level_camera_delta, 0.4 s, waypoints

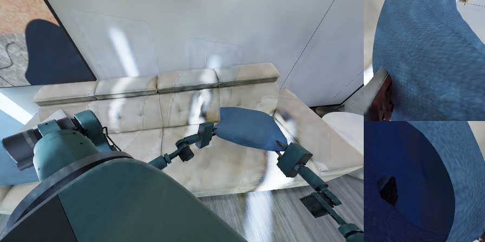R 486 635 357, -5 32 95, -16 93 -33, 39. L 178 637 479, 80 33 51, 17 -92 35, 32. Base. Head 40 49. Camera 1015, -5 74 67, 100 7 0

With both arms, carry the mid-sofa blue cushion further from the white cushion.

R502497501501500499547 L500501500501500501468 B500500500
